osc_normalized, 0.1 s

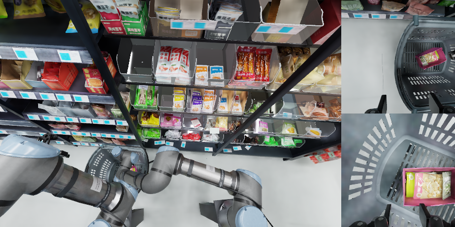R 390 346 289, -15 -13 -98, -27 96 -8, 41. L 401 700 669, 1 -18 -98, -11 -98 18, 60. Camera 114 27 1622, 51 -5 -86, -7 -100 1

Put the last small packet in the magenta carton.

[0.012, -0.002, 0.060, 0.000, 0.000, 0.000, 0.06, 0.000, 0.000, 0.000, 0.000, 0.000, 0.000, -0.36]
